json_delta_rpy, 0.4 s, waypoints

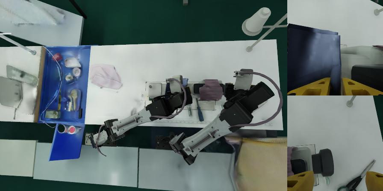R 286 -496 361, 57 -27 -78, -13 -96 23, 50. L 295 -284 243, 57 -43 -70, 1 -85 53, 9. Camera 137 -209 1151, 13 15 -98, 3 -99 -14

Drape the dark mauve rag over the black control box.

{"right": {"position": {"x": 0.0, "y": 0.0, "z": 0.5}, "rotation": {"roll": 0.1, "pitch": 0.4, "yaw": 0.7}}, "left": {"rotation": {"roll": -0.2, "pitch": -0.2, "yaw": 0.1}, "grip": 0.25}}
